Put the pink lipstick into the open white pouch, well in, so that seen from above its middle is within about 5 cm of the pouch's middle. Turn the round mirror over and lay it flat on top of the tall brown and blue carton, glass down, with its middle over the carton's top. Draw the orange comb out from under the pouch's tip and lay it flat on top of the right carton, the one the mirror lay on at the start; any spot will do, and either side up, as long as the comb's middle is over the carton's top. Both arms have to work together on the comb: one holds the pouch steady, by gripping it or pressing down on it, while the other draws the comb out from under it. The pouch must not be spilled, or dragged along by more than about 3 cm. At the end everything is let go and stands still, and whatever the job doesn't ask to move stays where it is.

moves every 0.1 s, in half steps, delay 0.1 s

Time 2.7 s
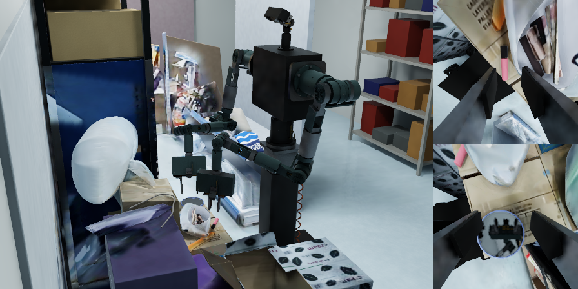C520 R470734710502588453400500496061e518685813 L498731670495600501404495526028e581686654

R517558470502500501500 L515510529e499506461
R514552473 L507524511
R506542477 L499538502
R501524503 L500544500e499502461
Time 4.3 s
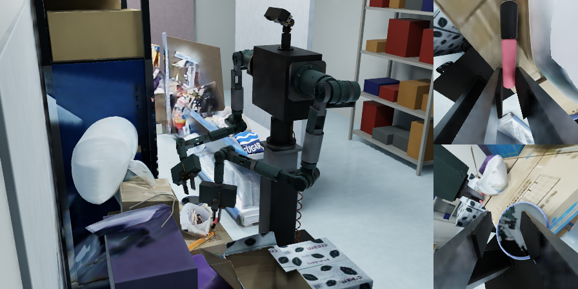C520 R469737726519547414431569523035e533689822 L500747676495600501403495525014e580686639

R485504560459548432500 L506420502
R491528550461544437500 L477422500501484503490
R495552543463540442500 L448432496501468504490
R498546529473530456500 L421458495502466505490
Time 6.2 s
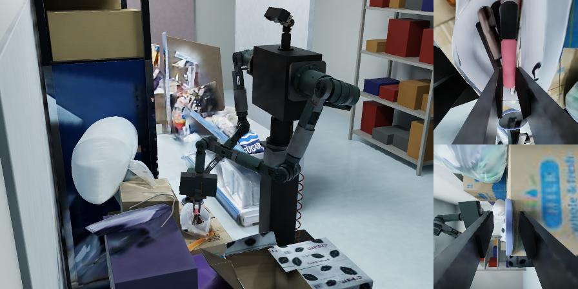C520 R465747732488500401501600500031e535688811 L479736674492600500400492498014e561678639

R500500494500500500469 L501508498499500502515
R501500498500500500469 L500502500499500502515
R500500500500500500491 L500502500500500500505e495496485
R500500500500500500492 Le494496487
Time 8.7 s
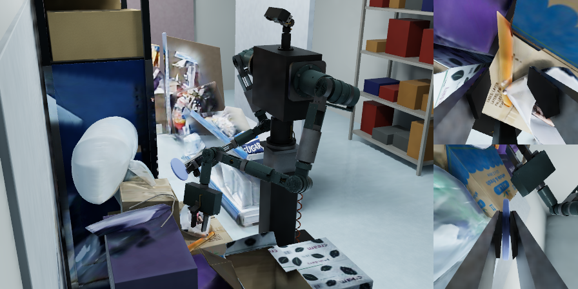C520 R467700696473496404573434483009e564679793 L482733635487598484423500563045e568674609

R511444440471502409492
R505450438475500421492
R498454434477502434492e483506505
R481472429486502467492e456510497
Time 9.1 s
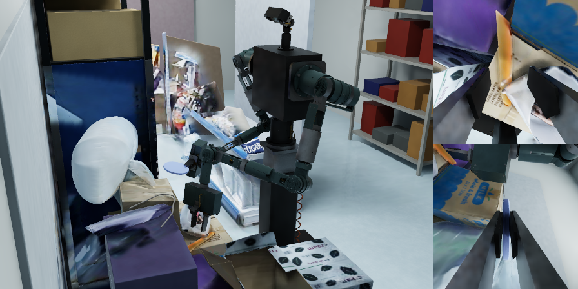C520 R468690683467495406515401500009e566677791 L482733635487598484423500563045e568674610

R470490423496500499492
R470496442500502506492 Le505506510
R478498462500502506492e455506496 Le505506510
R490500481e473508505
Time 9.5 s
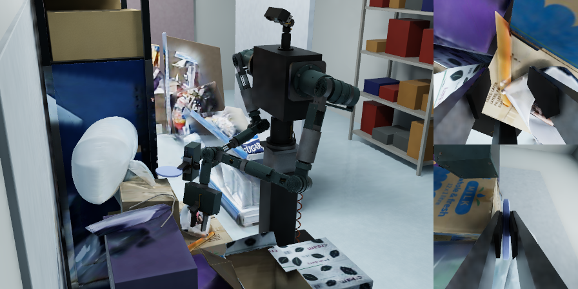C520 R462687670465494407509400503009e557678788 L482733635486598484423499564045e568675611

R500498494
hold
hold
R496508494
R492516487
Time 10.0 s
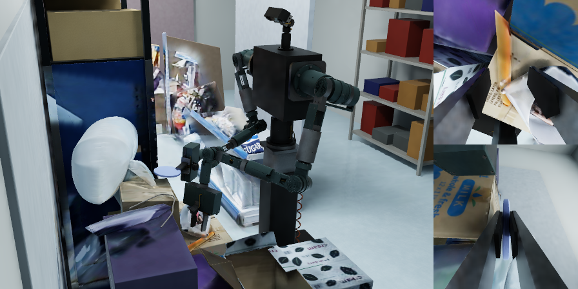C520 R462688668465493406510401503009e553678788 L482733635486598485423499564045e568675611

R487524478501500503492e464504500
R483528470e452504498
R485524471
R485516476
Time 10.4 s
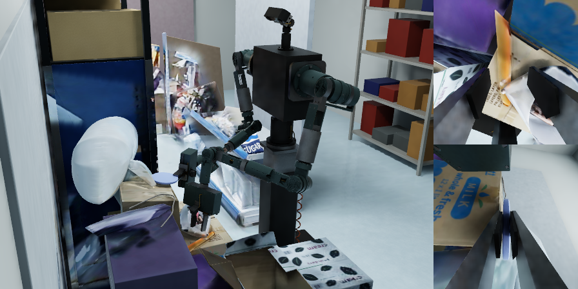C520 R459693663465494406511401503009e547678786 L482733635486598485423499564045e568675611

R491508484
R493504489e473508516
R498502495500500500528e472514526
R503500499501498503528
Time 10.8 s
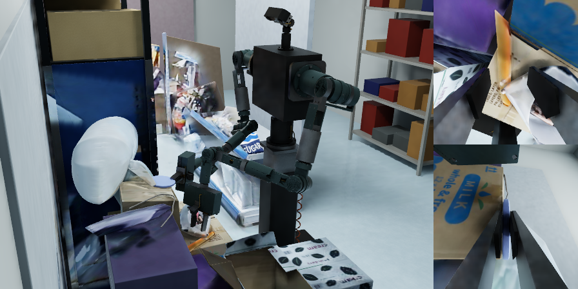C520 R457694660465493407511401504016e542678785 L482733635486598485423499564045e568675611

R500500500502500501513
hold
hold
hold
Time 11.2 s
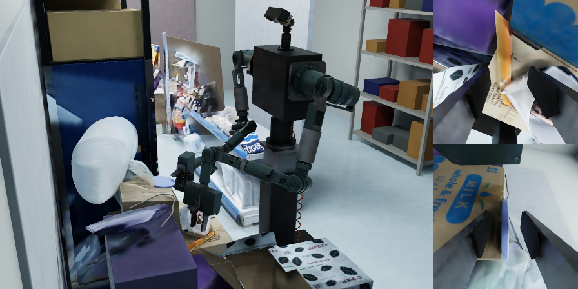C520 R457694660465493407511401503036e541679787 L482733635486598485423499564045e568675611

hold
R507502515
R513502530
R518508549503498510500
R524516564508494518500e499532585
R521526554522488544500e464532593
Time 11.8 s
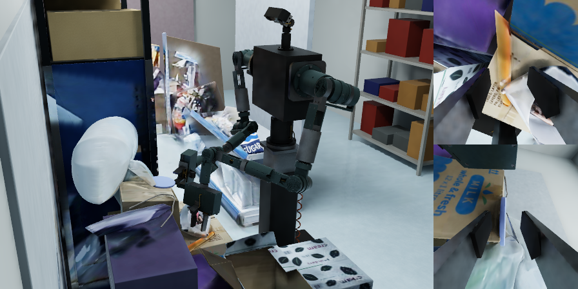C520 R459694667467493406516401502036e542682795 L482733635486598485423499564045e568675611

R519532541535480574500
R516534538538478582500
R512532538540478584500
R512532536540478584500
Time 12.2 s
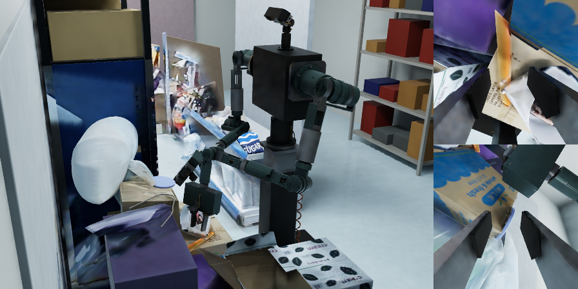C520 R464702677481504402565426484036e532687812 L482733635486598485423499564045e568675611

R511532536538478584500
R511538527542472573500
R510544519548470562500
R507546509552468557464e417472506
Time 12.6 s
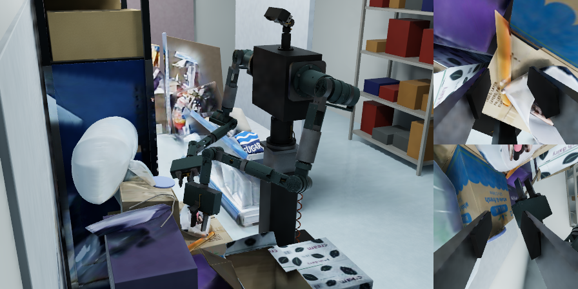C520 R467710683493529405597482487036e517685825 L482733635486598485423499564045e568675611

R508548503554466551464e431472473
R505544498553466549487 L501504498
R506542496553466549500 L501506498
R505544491538476535500 L502532494498498499500
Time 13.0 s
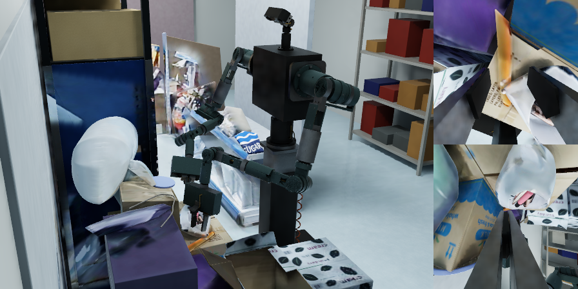C520 R469722685497565424596522515000e501679821 L482734635487598485423500564045e569675611

R505546487525484524500e495490449 L502556490
R503544491512490513500e512500466 L502558490
R504534489 L497554490e510510514
R502524494 L498536495e508508513
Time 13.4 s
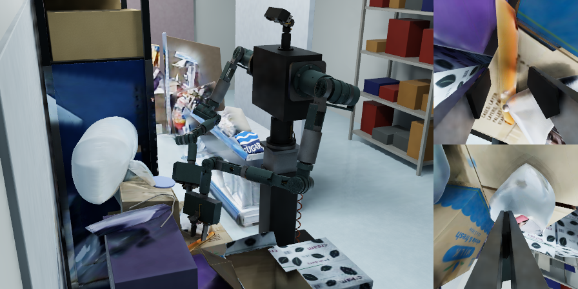C520 R470731683494576435589533530000e498676812 L482744633487598483422500563045e570676612

R500514500 L500518500
R500508500 L498506499499500502460
L501502498499500502460
L501502498500500500473
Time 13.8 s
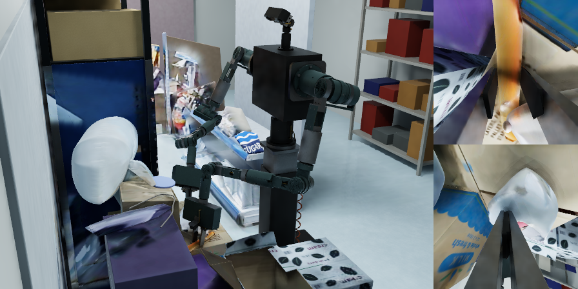C520 R469734682494576435590533530000e499676812 L482748632486598483422500563028e571677613

L500500500500500500473
L500500500500500500473
hold
L506498496
L509498493
L521500482
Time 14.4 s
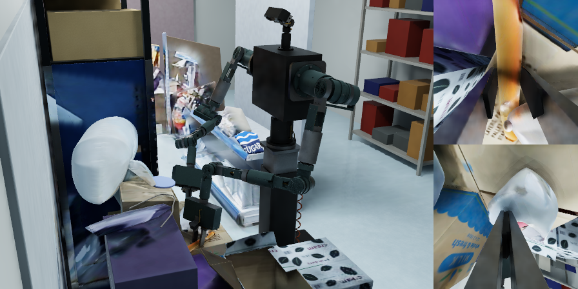C520 R469734682494576435590533530000e499676812 L482748632486598483422500563028e572678613

L533498474
L534486472
L532474475
L522446491
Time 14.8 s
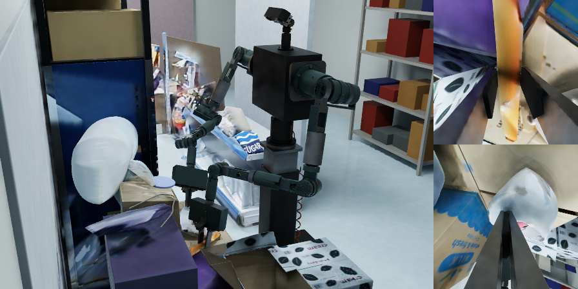C520 R469734682494576435590533530000e499676812 L488746627486598483422500563028e577678608

L515420505
L507430509
L504450508
L502476505e497504509
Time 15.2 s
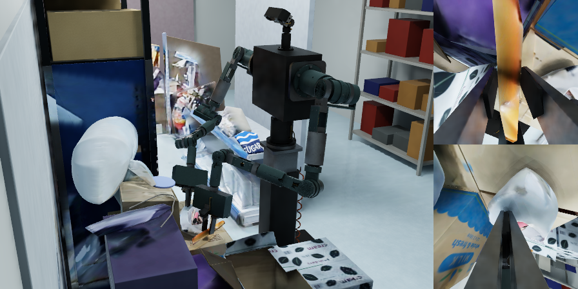C520 R469734682494576435590533530000e499676812 L492732628486598483423500563028e579677606

L499494502e501504509
hold
hold
hold
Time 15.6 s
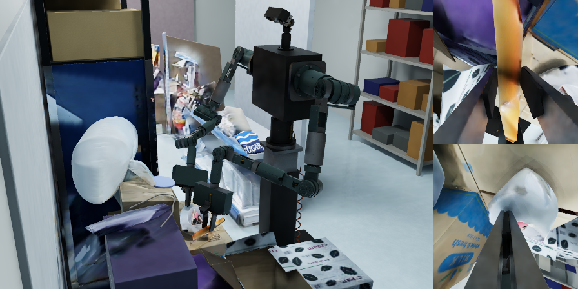C520 R469734682494576435590533530000e499676812 L492729628486598483422500563028e578677607

R500486506 L499498521500508500490
R500474513 L500496542500516500490
R497462539499498502500 L499492578501530498490
R491454565501496504500 L497488607501542498490
R486464591502494507540 L483492617502548501490
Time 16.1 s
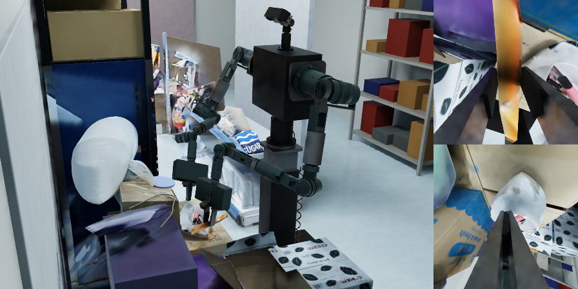C520 R469728688494576435589534532000e497676818 L492729640485598486434501575028e575678610

R487472608502492507540e500502600 L471496617502550501490e466510564
R486476616502492507521e506498606 L465498615500550500490e464512581
R486476614500492506500 L464500619500548500490
R484478615501492509500 L462500616500548500490
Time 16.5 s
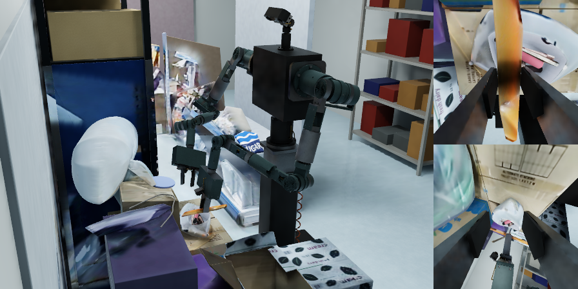C520 R467721711495576435585538537040e496675839 L486728666481598493468500595028e567679623

R484478615503492510500 L460498615500550500490e458492574
R486476616504492508500 L461498614500550500490e465492585
R486476616502492507500e512454608 L464500619502548501490
R485478613501492509500e517446606 L464516600502536501490
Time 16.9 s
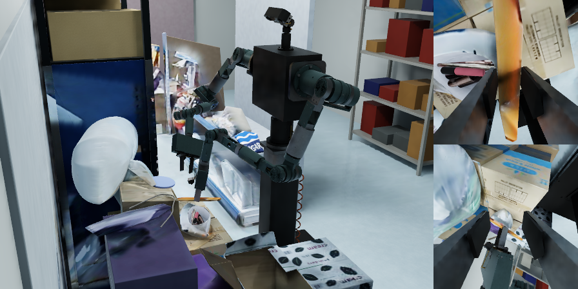C520 R465715735495576435580542543040e494666863 L477728691480598501506500600028e557676638

R487480612501492509500 L465532585500526500490
R490486586502494505500 L471552562498514499490e488490568
R492492559503496503500 L478566543e502498565
R497496526 L492564527
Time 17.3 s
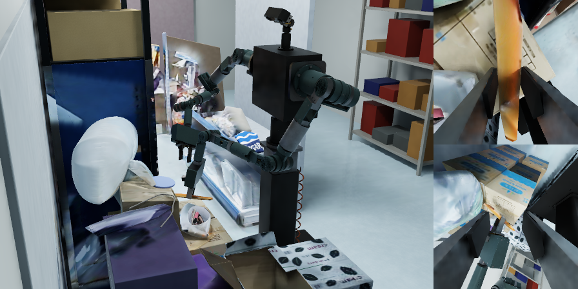C520 R462711755495576435575545548040e497655881 L470737708479598505523500597028e551672650

R500502506 L499556508
R501500498 L499532502
L502516501
L500508500500500500518e511506510
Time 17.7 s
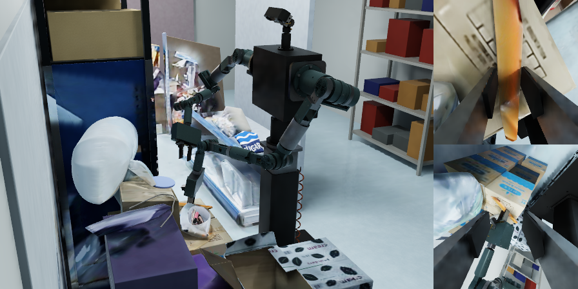C520 R462710758495576436575545548040e497652884 L470747710480598504522500597028e552672654

Re490486503 L500502500502500501518e511506510
Re490486503 L501500503502500501510
hold
hold
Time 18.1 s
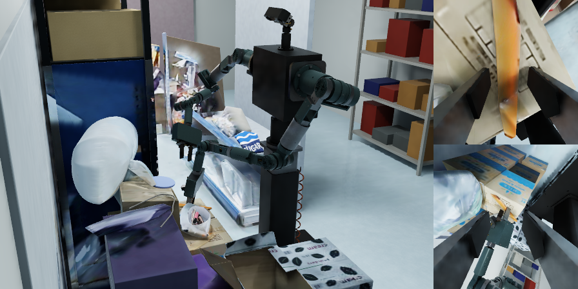C520 R463710757495576435574546548040e496651884 L469748710480598505522500597045e553672655

hold
hold
L503480499
L507462498
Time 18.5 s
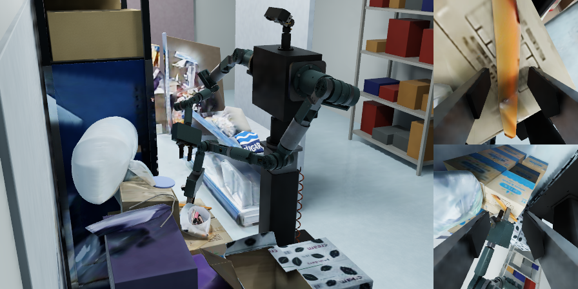C520 R463710757495576435574546549040e496651884 L469747710480598505522500597045e553673655

L520434492
L535410485
L553408472
L567410461
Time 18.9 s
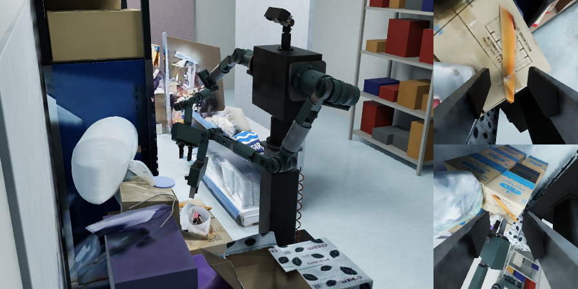C520 R463710757495576435574546549040e496651884 L475731707480598505522500597045e556675651

L554434468
L535456479
L519478490e514508503
L503494499e507504511
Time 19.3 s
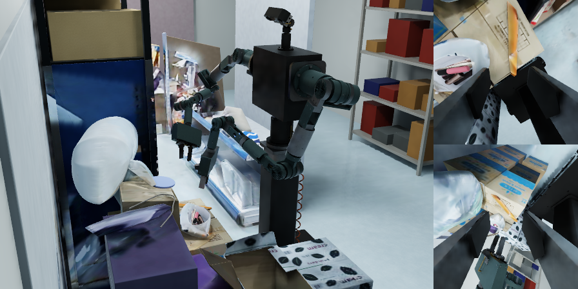C520 R463710757495576435574546549040e496651884 L485718701479598505522500597045e561678646

hold
hold
hold
hold
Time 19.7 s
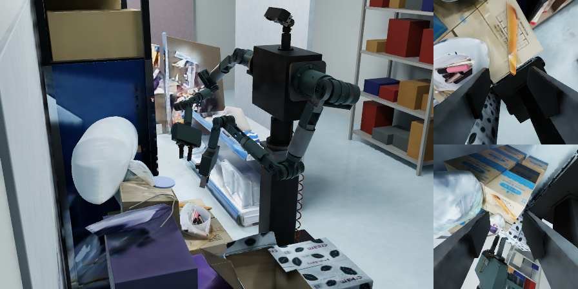C520 R463710757495576435574546549040e496651884 L486717701479598505522499597045e562679647

hold
hold
hold
hold
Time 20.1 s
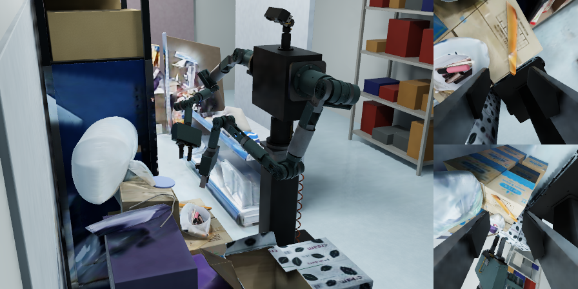C520 R463710757495576435574546549040e496651884 L486717701479598505523499597045e562679647

hold
hold
hold
hold
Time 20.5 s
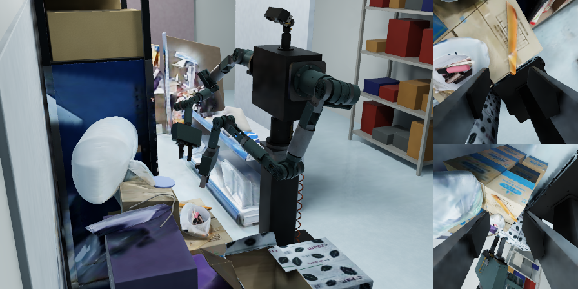C520 R463710757495576435574546549040e496651884 L486717701479598505523499597045e562679647

hold
hold
hold
hold
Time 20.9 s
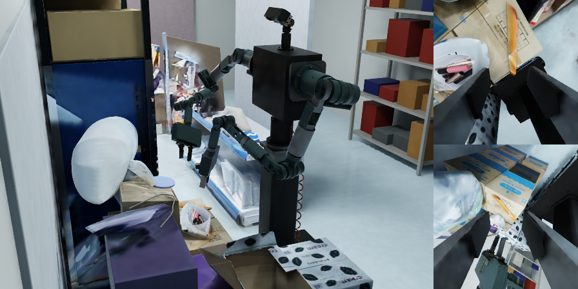C520 R463710757495576435574546549040e496651884 L486717701479598505523499597045e562679647

done
